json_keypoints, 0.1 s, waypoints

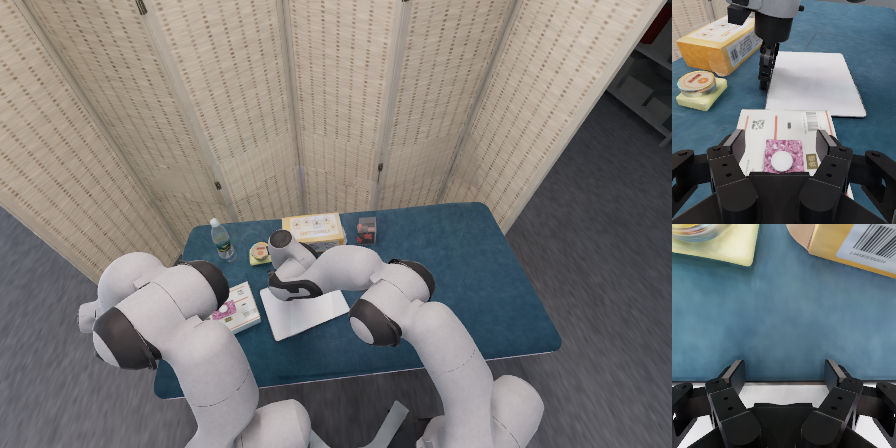R 573 237 13, 16 6 -99, 35 -94 0, 71. L 419 481 135, 35 -78 -52, -91 -41 0, 63. Camera -63 80 1121, 63 -3 -78, -5 -100 0
{"right": {"points": [553.6, 229.8, 131.6, 556.8, 279.6, 13.3, 589.0, 194.0, 13.5]}, "left": {"points": [376.7, 574.8, 197.5, 380.9, 464.2, 135.2, 456.8, 498.3, 135.3]}}

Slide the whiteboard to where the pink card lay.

{"right": {"points": [529.3, 211.3, 132.6, 532.6, 260.7, 14.1, 566.0, 175.7, 14.8]}, "left": {"points": [376.7, 575.7, 256.4, 365.0, 473.0, 175.9, 460.9, 515.9, 175.9]}}
